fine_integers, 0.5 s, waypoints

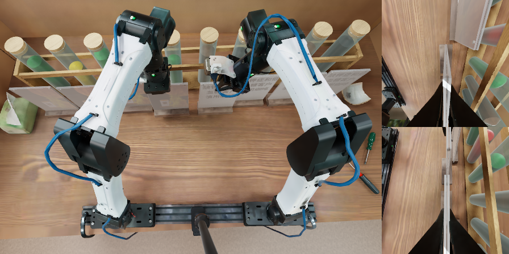R 374 -65 210, -4 53 -84, 100 5 -2, 6. L 368 111 212, 0 -3 -100, 100 5 -1, 6. Camera 62 27 786, 31 -1 -95, -2 -100 0
37387,-6521,20962,-18495,-19272,-5128,629,36837,11077,21152,21499,22644,-411,594

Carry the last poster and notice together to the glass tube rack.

40321,-6060,18955,-18453,-19287,-5230,0,39801,10850,19126,21616,22498,-280,0
